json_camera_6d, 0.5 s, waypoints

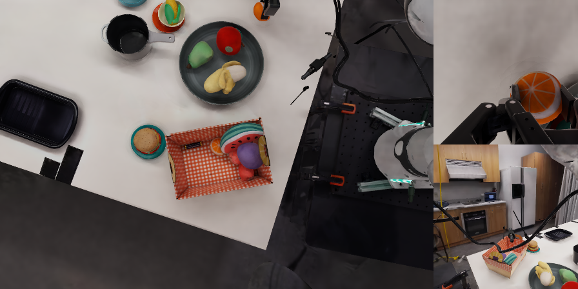R 137 -389 1010, -12 36 93, 6 93 -35, 43. Camera 1041, 0 -7 -100
{"arm": {"position": [0.137, -0.389, 1.010], "rotation": [0.991, -0.014, 0.132, 0.060, 0.934, -0.353], "gripper": 0.043}}

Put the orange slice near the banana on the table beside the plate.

{"arm": {"position": [0.129, -0.396, 1.036], "rotation": [0.990, -0.013, 0.140, 0.061, 0.936, -0.346], "gripper": 0.003}}
